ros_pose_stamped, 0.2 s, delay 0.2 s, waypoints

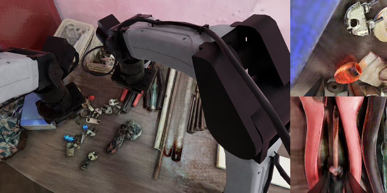R 343 -36 19, 7 -6 -100, -46 -89 2, 20. L 280 151 13, 1 0 -100, 50 -86 0, 27. Camera 62 -8 561, 42 -9 -90, -11 -99 5
right_pose: {position: {x: 0.3426, y: -0.0358, z: 0.0192}, orientation: {x: 0.970, y: -0.236, z: 0.042, w: 0.022}}
right_gripper: {position: 0.0197}
left_pose: {position: {x: 0.2796, y: 0.1509, z: 0.0131}, orientation: {x: -0.966, y: -0.260, z: -0.004, w: 0.000}}
left_gripper: {position: 0.0274}

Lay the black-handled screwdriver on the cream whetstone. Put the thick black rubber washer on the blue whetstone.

right_pose: {position: {x: 0.3423, y: -0.0359, z: 0.0184}, orientation: {x: 0.970, y: -0.237, z: 0.044, w: 0.020}}
right_gripper: {position: 0.0098}
left_pose: {position: {x: 0.2799, y: 0.1508, z: 0.0139}, orientation: {x: -0.966, y: -0.260, z: -0.002, w: 0.001}}
left_gripper: {position: 0.0091}
